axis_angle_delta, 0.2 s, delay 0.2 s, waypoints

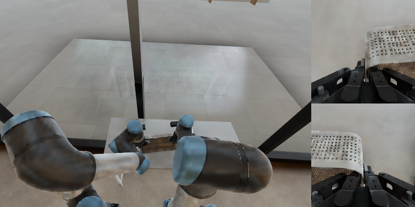R 435 -131 81, 8 9 -99, 23 -97 -7, 3. L 391 101 84, 12 -4 -99, 12 -99 6, 3. Camera -68 2 1003, 68 2 -73, 5 -100 3

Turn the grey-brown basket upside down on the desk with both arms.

right position: 2.0 -0.4 -1.0; rotation: 0.12 -0.97 -0.20 33.1; gripper: 0.0
left position: 4.5 -0.3 -1.5; rotation: 0.11 -0.98 -0.19 33.5; gripper: 0.0
